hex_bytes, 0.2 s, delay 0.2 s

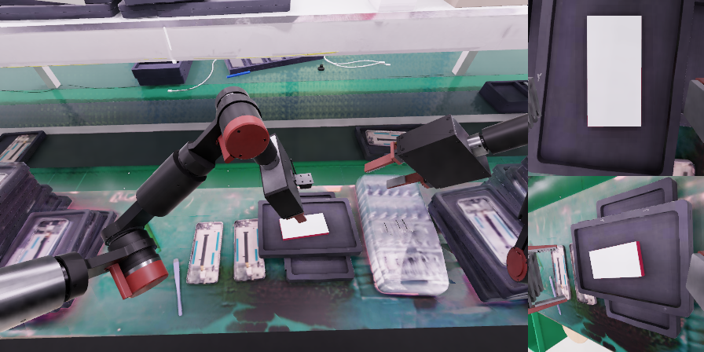R 237 413 346, -61 75 26, 76 64 -6, 70. L 60 477 320, 37 93 4, 12 0 -99, 69. Base. Head 0 50. Camera 627, -3 76 65, 100 3 0

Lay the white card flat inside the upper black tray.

done
